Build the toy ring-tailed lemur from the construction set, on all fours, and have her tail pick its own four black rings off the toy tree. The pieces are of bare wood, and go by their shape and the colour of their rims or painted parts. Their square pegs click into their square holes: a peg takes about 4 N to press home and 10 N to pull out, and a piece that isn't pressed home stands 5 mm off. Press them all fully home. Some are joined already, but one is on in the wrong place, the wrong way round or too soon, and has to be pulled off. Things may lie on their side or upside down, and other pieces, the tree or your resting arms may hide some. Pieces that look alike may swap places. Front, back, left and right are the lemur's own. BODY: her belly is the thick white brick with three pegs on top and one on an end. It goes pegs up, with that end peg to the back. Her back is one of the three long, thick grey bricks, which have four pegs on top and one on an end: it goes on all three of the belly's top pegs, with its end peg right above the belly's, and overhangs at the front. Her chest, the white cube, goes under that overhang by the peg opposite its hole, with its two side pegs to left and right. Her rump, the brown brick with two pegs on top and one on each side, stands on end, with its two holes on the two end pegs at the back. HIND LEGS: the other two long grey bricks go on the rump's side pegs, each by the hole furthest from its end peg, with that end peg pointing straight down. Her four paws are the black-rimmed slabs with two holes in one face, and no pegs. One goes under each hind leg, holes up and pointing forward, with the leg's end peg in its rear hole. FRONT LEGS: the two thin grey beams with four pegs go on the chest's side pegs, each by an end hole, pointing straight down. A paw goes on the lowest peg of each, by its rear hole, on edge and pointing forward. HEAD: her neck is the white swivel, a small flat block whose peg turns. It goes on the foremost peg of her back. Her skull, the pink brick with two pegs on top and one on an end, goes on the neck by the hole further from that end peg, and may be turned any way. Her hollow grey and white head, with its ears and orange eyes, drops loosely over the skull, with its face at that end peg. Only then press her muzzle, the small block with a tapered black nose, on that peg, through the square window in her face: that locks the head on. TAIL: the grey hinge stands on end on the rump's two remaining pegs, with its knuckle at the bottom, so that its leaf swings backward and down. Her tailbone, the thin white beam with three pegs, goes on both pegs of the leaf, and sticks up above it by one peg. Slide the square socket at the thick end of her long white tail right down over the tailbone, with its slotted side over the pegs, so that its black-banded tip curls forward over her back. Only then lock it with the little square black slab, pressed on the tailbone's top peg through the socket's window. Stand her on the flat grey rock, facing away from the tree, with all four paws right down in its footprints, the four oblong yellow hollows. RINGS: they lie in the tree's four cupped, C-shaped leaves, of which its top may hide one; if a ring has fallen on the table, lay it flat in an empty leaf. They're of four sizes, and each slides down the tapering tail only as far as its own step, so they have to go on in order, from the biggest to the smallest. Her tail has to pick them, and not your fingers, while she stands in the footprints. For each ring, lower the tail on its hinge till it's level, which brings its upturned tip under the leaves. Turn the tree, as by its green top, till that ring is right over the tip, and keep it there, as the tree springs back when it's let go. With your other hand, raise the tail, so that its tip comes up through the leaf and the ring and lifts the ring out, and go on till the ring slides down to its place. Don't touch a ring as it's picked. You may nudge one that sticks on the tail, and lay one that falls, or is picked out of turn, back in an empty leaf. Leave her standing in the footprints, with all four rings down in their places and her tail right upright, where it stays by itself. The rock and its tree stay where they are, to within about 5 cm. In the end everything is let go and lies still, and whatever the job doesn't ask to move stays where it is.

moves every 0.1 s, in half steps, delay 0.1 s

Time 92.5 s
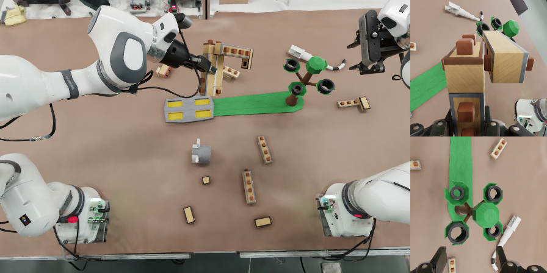C570 R614660368487593533488465593059e659606231 L506668363574567506560437451031e381593275

R640630528479504478500
R626642541478504480500
R611656553479504482500
R605666560479504482500
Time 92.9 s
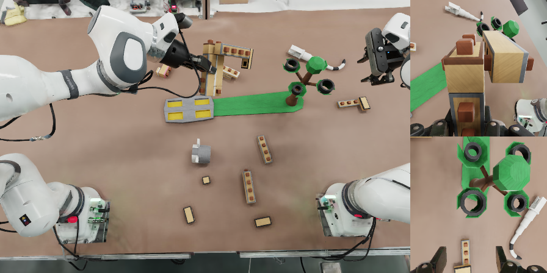C570 R632680369493597524487476596059e657604235 L506668363574567506560437451031e381593275

R603672560479504484500
R604674558477502485500
R605676553477502485500
R603676550476500487500
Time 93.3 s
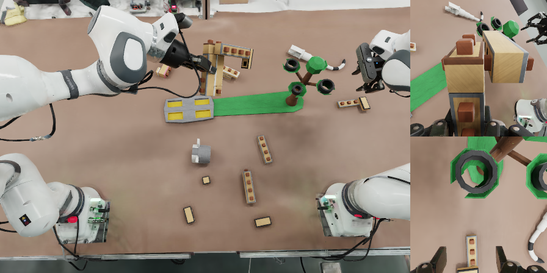C570 R644705375495599514487485598059e653596254 L506668363574567506560437451031e381593275

R591668546477500489500
R578658546479500490500
R563628543484500491500
R549604540488500490500
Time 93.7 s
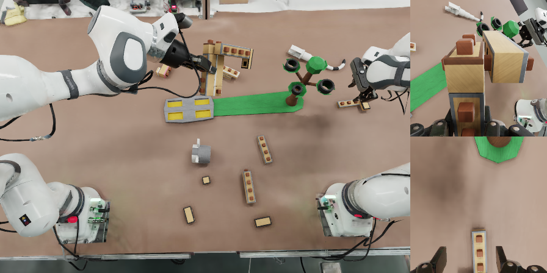C570 R654730377496600504487495599059e647593278 L506668363574567506560437451031e381593275

R536566534492500490500
R525536529495500491500
R520512525498500494500
R516500522
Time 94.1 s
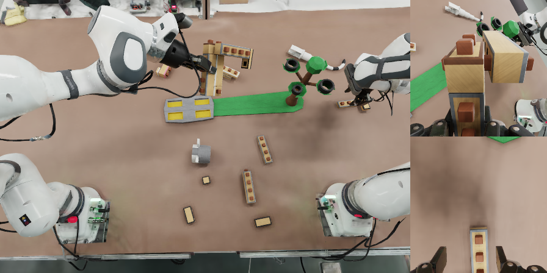C570 R658741379499600500487500599059e641595293 L506668363574567506560437451031e381593275

R516498520
R515498518
R515500518
R514500516
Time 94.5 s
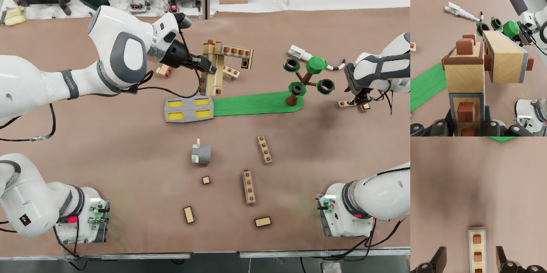C570 R658741380498600500487500599059e640595294 L506668363574567506560437451031e381593275

R514500516
R514500516
R514524516
R514550514
R515550512
R514562508497498492500
R509564507497496492500
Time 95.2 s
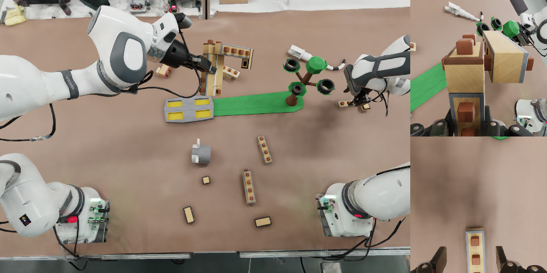C570 R658744380497600501488499599059e639596298 L506668363574567506560437451031e381593275

R507560508498496494500
R509546507
R514540508
R515534512
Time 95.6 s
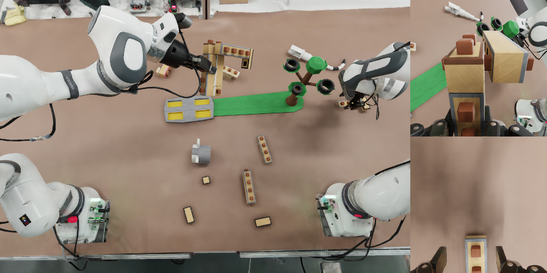C570 R657752380499600501486499599059e635599304 L506668363574567506560437451031e381593275

R515530512
R515530512
R515526512
R513526512
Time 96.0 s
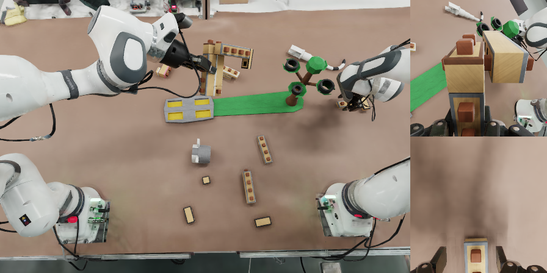C570 R658755380499600501486499599059e634600308 L506668363574567506560437451031e381593275

R512526510
R512524510
R512522510
R512520510
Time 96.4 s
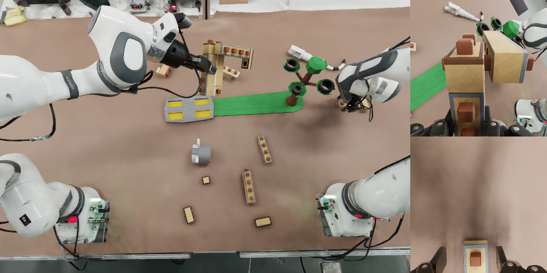C570 R658757380499600501486499599059e634601310 L506668363574567506560437451031e381593275

R510516511
R510514511
R510512511
R512512510
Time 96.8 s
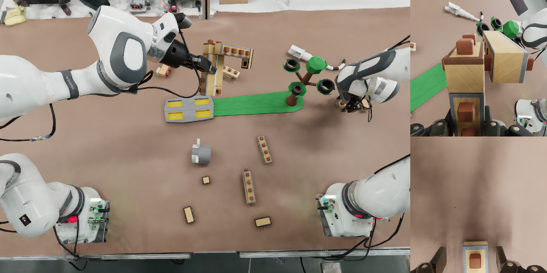C570 R658758380499600500486499599059e633602311 L506668363574567506560437451031e381593275

R512512509
R512512509
R510512509
R510512509
R510512509
R512512509
R512512509
R510510509
R507508508
R507508508
